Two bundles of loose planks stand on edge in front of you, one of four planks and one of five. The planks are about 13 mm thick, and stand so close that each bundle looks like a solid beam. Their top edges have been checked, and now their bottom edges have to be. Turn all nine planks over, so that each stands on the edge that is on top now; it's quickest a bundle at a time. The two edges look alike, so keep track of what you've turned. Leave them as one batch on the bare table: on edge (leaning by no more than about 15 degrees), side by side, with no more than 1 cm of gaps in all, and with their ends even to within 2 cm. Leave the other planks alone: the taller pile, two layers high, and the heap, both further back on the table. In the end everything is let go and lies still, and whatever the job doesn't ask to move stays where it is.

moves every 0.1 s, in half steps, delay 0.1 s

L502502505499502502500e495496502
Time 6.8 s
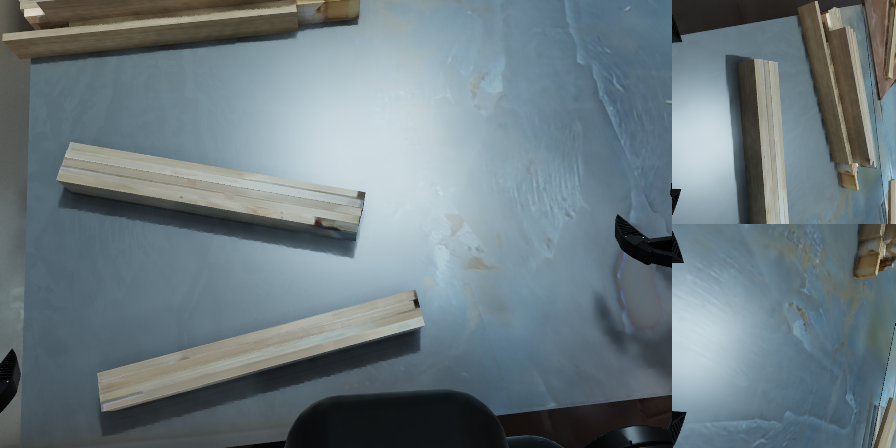C574 R613718322461559571587499549094e603708208 L399687268521559578596501473095e419678154

L512508518495508507500e479482505
L527520534490518513500e456464513
L550534548488528519500e438450521
L569550555485536522500e427438533
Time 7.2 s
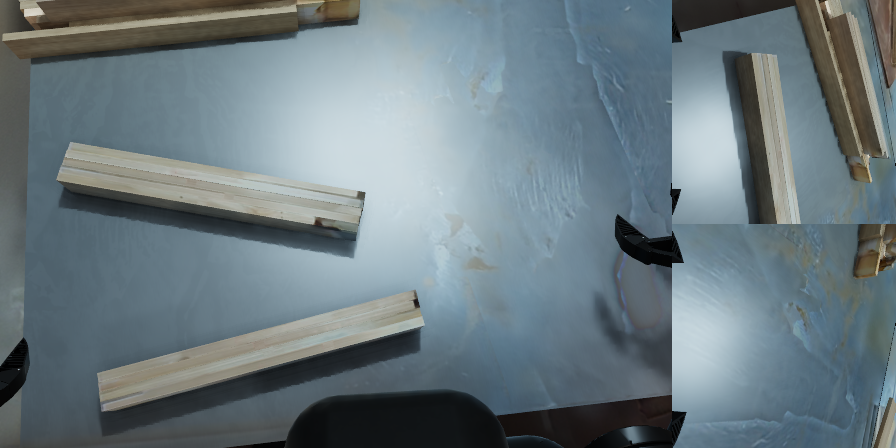C574 R613718322461559571587499549094e603708208 L403690275523565573592508463095e411671158

L593568554481544521500e417430551
L613584545481550521500e415428568
L633598527481552516500e423430581
L649606503480554512500e430438595
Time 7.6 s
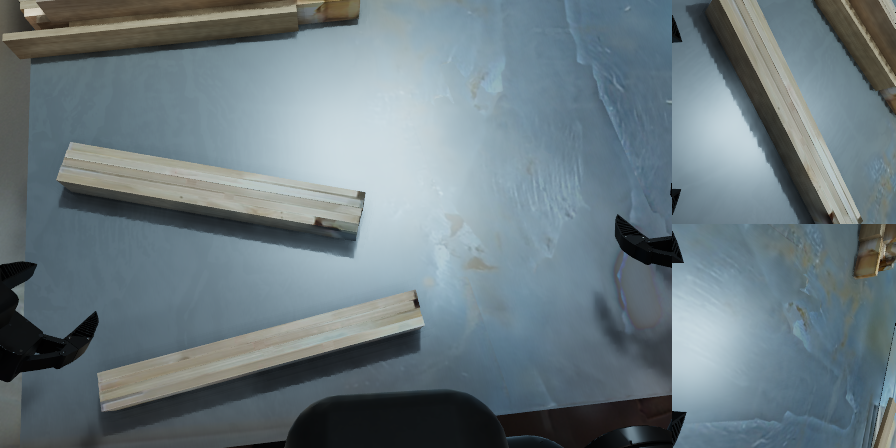C574 R613718322461559571587499549094e603708208 L421702285532575558576515437095e397660168

L658608476481554505500e442448604
L658604453482552502500e454460606
L649596434482546497500e467474605
L634580422483540493500e479486597
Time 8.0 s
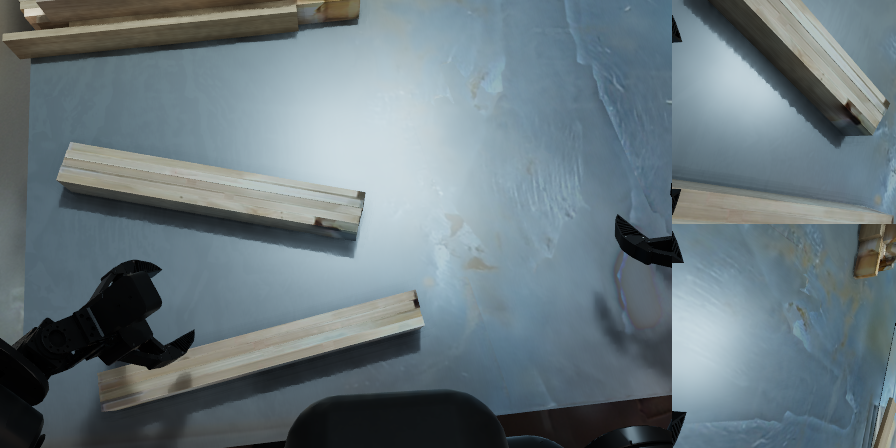C574 R613718322461559571587499549094e603708208 L452723281546582534548510413095e386650188

L609562420486534492500e487494581
L581544431490526494500e494500560
L547526456493514497500e498502538
L520510482496506499500e500502517
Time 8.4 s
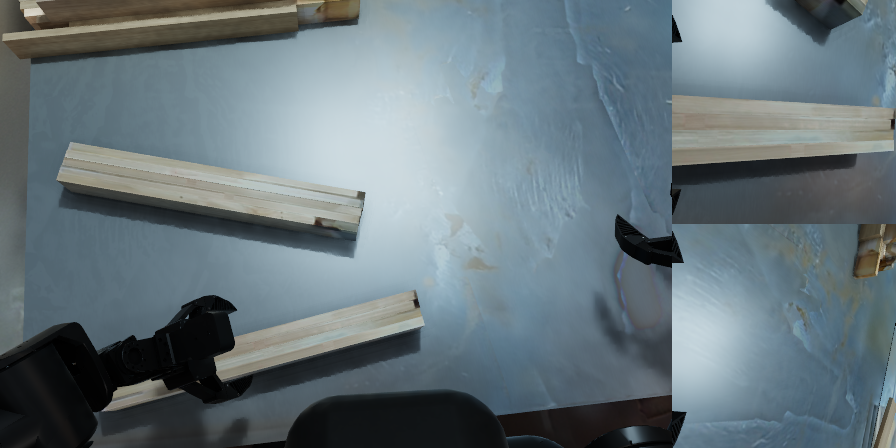C574 R613718322461559571587499549094e603708208 L473734267555582516527500404095e383648203

L503502497
hold
hold
hold
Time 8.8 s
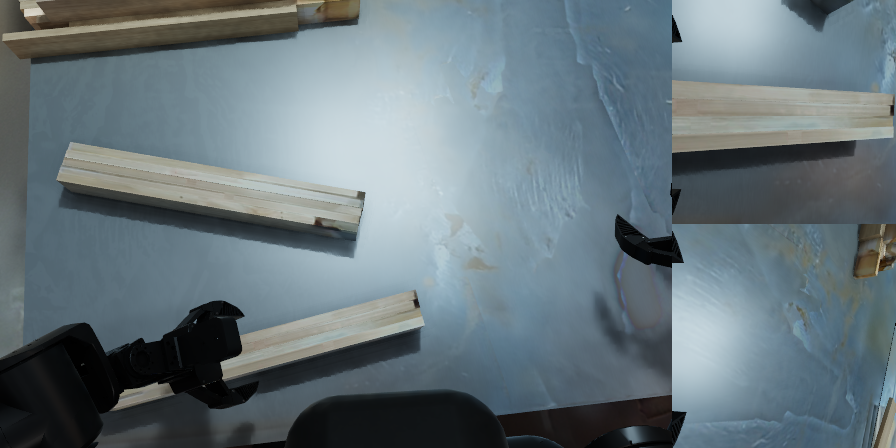C574 R613718322461559571587499549094e603708208 L473735266555582515526500404095e383648206

hold
L508510501
L514518503
L518524498
L517526500
L518524498
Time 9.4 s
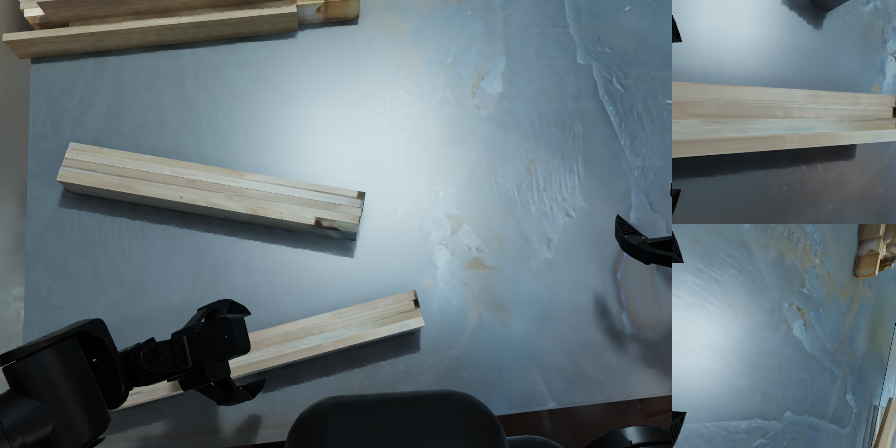C574 R613718322461559571587499549094e603708208 L476738267555582516527501404095e383649211

L517524500
L517526500
L515526500
L515526500
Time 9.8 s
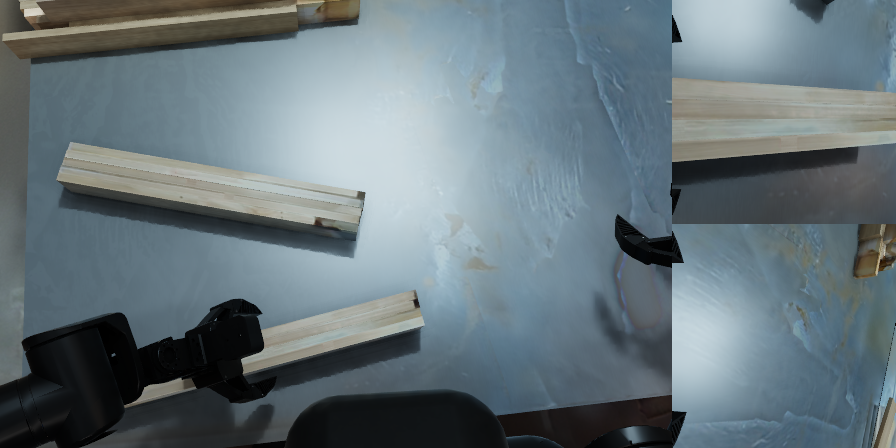C574 R613718322461559571587499549094e603708208 L479743268555582516527501404095e384650218

L513520499
L512518498
L513520501
L509514499500500500460
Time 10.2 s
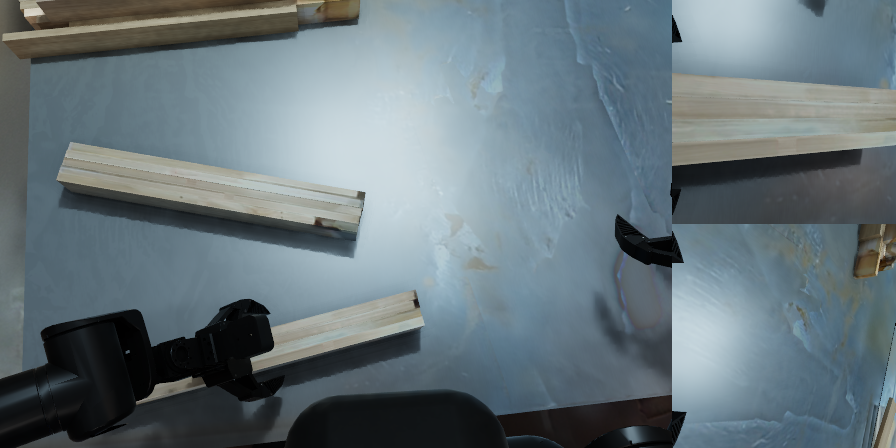C574 R613718322461559571587499549094e603708208 L482746269555582516527500404095e385651223

L503506497500500500460
L501502496498500499460
L501500498498500499460
L501500498500500500460
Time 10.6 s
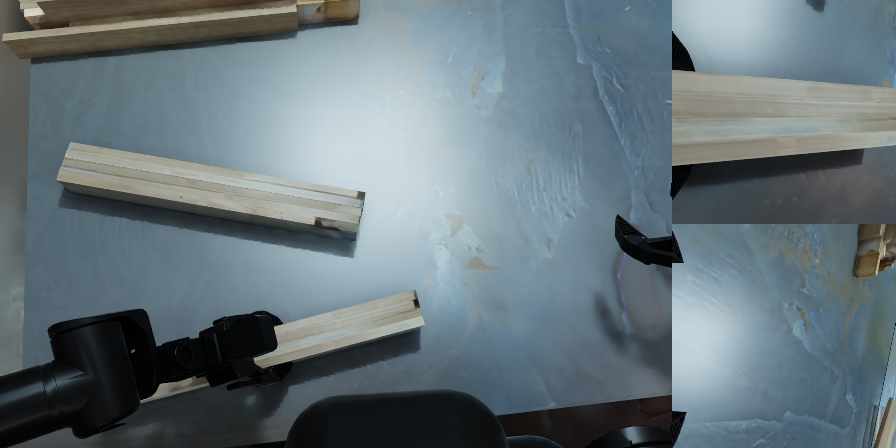C574 R613718322461559571587499549094e603708208 L482748268556582515526500404054e385652225

L500502500500500500460
L500502500500500500460
L500500500500500500460
L502472512494494498490
